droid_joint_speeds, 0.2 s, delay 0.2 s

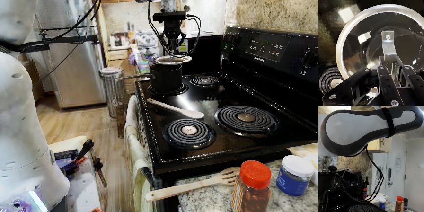R joints 24 29 8 -81 -4 110 -15, 611 346 210, 0 -1 -100, -75 67 -1, 18. Camera 155 -475 394, 36 82 -45, 90 -43 -6

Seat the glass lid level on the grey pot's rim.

[0.12, 0.16, 0.00, 0.14, -0.04, 0.00, 0.15, 1.00]
